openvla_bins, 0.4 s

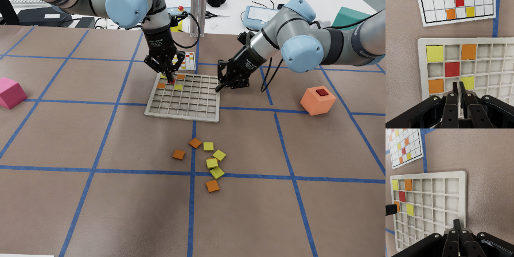R 85 -132 765, -57 50 65, 82 44 37, 0. L -73 -165 764, 17 68 71, 98 -4 -19, 7. Camera 500, 3 -67 -75

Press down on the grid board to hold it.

128 128 128 128 128 128 0 110 123 136 124 154 105 0
